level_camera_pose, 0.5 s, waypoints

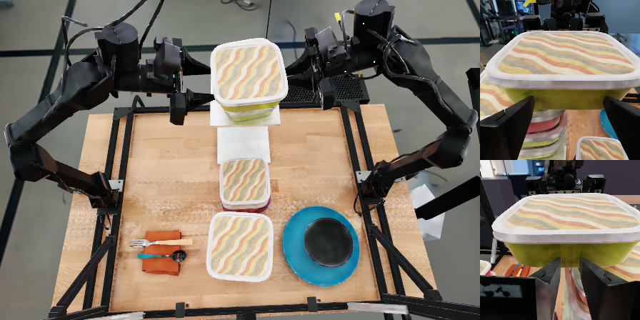R 103 491 405, -96 27 -11, -10 3 99, 17. L -63 488 384, 96 27 12, 12 0 -99, 65. Camera 968, 0 92 38, 100 0 0
R526623351404527489490503599017 L484622346596527512512500401065

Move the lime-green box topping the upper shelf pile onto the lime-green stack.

R525623343405528489490504599017 L485623339596527510510500401066
